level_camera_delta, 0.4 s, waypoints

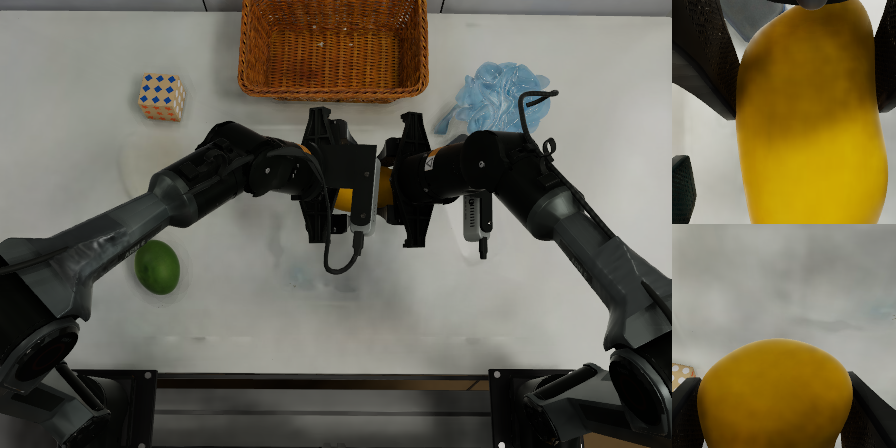R 61 784 284, -47 86 18, 1 21 -98, 55. L 16 777 289, 48 86 20, 0 23 -97, 88. Camera 948, 0 96 29, 100 0 0

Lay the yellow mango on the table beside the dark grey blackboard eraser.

R513487513502502503493 L467477492499500502501
